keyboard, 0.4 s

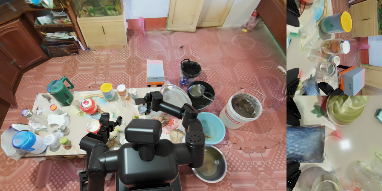R -14 1313 610, -26 97 1, -24 -7 97, 72. L -241 1113 470, 8 58 81, 100 -1 -9, 82. Camera 1335, -2 87 50, 100 2 0

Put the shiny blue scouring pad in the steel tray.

R> d47 r34 w15 e11 x15
